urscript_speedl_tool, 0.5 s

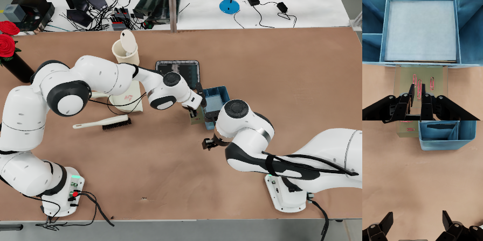R 162 955 308, 1 100 0, 98 -1 20, 88. L 70 1093 548, 30 95 6, 21 0 -98, 17. Camera 1141, 0 91 41, 100 0 0

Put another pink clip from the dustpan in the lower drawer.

speedl(in_tool([0.000, 0.000, 0.000, 0.00, 0.00, 0.00]), a=5) # right
rq_move(0) # right
speedl(in_tool([-0.092, -0.062, -0.057, 0.05, -0.10, -0.29]), a=5) # left
rq_move(206) # left
